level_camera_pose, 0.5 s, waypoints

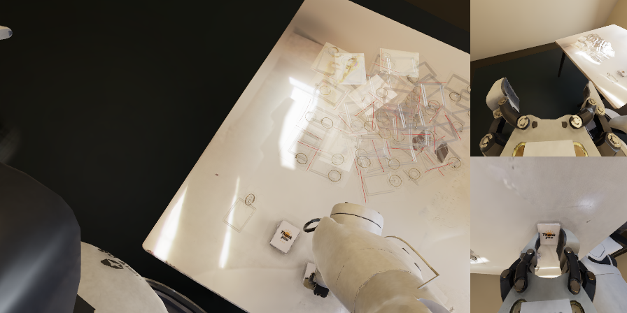R 163 945 168, 0 100 -1, -31 -1 -95, 32. L -397 653 564, 79 28 55, 57 -2 -82, 126. Camera 962, 0 92 40, 100 0 0
R541736292500600499469499405032 L401663391579528555557498418126

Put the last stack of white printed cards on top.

R539731294500600499475499403020
